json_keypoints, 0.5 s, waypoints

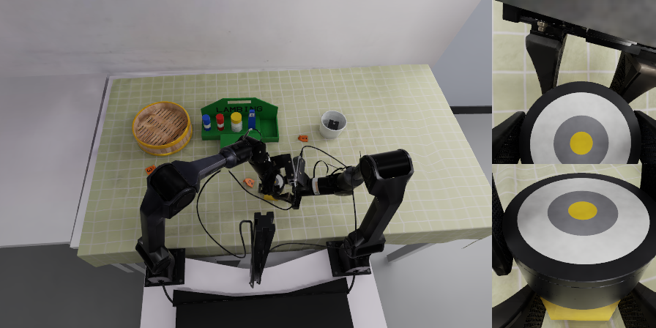R 220 -82 46, 18 85 -50, 98 -21 -1, 50. L 225 -69 92, -6 -37 -93, -100 -2 7, 76. Camera -196 48 991, 48 -2 -88, -5 -100 0
{"right": {"points": [198.2, -184.1, 105.6, 185.5, -74.8, 46.2, 253.8, -89.7, 45.4]}, "left": {"points": [231.7, -24.4, 202.9, 176.9, -69.5, 94.9, 272.9, -67.9, 88.4]}}

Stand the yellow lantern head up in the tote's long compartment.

{"right": {"points": [198.1, -183.9, 105.5, 205.0, -79.1, 45.6, 233.7, -85.1, 45.6]}, "left": {"points": [234.7, -22.3, 202.5, 173.9, -71.3, 95.7, 284.6, -63.9, 87.2]}}
